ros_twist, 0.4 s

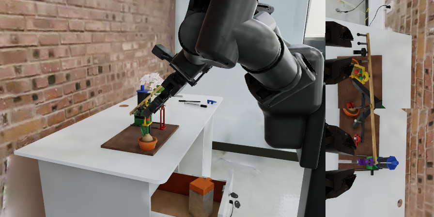R 393 -145 210, 70 3 -71, 3 -100 -1, 31. L 400 163 172, 65 1 -76, 1 -100 0, 23. Camera 55 958 423, 34 -90 -27, -94 -35 0

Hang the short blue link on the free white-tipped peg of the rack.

right_twist: {linear: {x: -0.033, y: -0.119, z: -0.029}, angular: {x: 0.16, y: 0.41, z: -0.27}}
right_gripper: {position: 0.032}
left_twist: {linear: {x: 0.000, y: 0.000, z: 0.000}, angular: {x: 0.00, y: 0.00, z: 0.00}}
left_gripper: {position: 0.024}
